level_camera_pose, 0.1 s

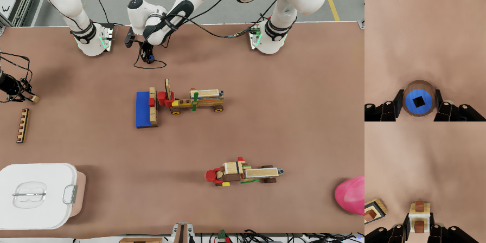R -841 903 484, 25 96 -8, 29 0 96, 32. L -212 921 746, 0 100 -1, 23 1 97, 52. Camera 933, -2 94 35, 100 2 0
R290726371525596492529500596032 L447730436500600499523501597052

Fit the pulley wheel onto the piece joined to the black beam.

R290726371525596492529500596000 L447730436500600499523501597011
